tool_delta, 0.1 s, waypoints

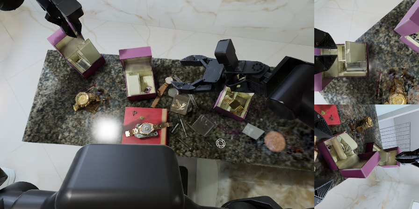R 59 607 295, -80 51 31, 39 4 92, 79. L -290 589 445, 0 100 0, -71 0 -70, 11. Camera 761, -1 96 29, 100 1 0

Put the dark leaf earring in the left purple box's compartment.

R444486480502503497501 L500500500500500500494
